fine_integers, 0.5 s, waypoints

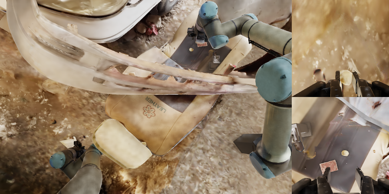R 695 -389 329, 1 -12 -99, 71 70 -7, 50. L 563 557 78, 3 -14 -99, -89 45 -9, 25. Camera 407 172 1433, 15 -10 -98, -57 -82 0
69469,-38942,32924,11769,28456,-1613,4994,56342,55665,7784,16154,-26328,2058,2533

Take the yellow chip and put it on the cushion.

68499,-38033,52464,12320,29729,-658,4963,53933,56454,28605,15904,-26976,3714,1
